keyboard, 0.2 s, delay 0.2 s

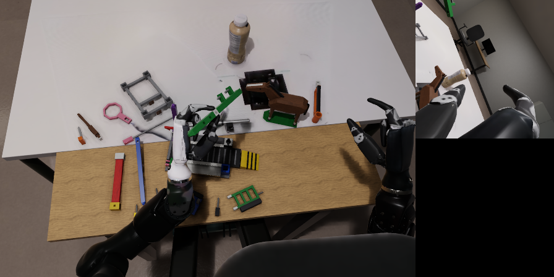R 307 544 331, -61 -1 79, 36 -89 27, 50, tips -1 82 174, -2 148 179, -14 100 120, -32 100 120, -50 102 118. L 16 538 326, 81 -47 35, -57 -51 64, 11, tips -1 105 161, -4 137 172, 7 102 116, 26 106 115, 44 111 111. Camera 872, 0 90 45, 100 0 0

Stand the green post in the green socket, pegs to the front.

R> a26 r11 w5 q1 x22 L> x11
